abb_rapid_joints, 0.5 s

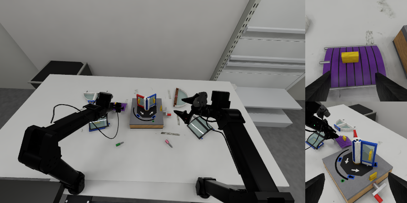R joints 2 76 74 -40 -50 -31, 326 -177 253, 50 77 -39, 84 -55 -1, 87. L joints -16 93 63 -12 -8 -6, 440 211 85, 72 -7 -69, -9 -100 1, 57. Camera -59 -33 739, 64 -1 -77, 2 -100 3
T_ROB_R: MoveAbsJ [1.7,75.9,73.8,-39.5,-50.4,-31.4], vmax, fine, tool0;
T_ROB_R: g_MoveTo 86.8;
T_ROB_L: MoveAbsJ [-15.5,92.7,62.6,-11.8,-8.0,-5.5], vmax, fine, tool0;
T_ROB_L: g_MoveTo 57.3;

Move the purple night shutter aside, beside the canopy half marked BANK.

T_ROB_R: MoveAbsJ [1.7,75.8,73.8,-39.6,-50.6,-31.4], vmax, fine, tool0;
T_ROB_R: g_MoveTo 87.8;
T_ROB_L: MoveAbsJ [-15.8,95.0,63.0,-9.5,-9.8,-6.6], vmax, fine, tool0;
T_ROB_L: g_MoveTo 56.0;
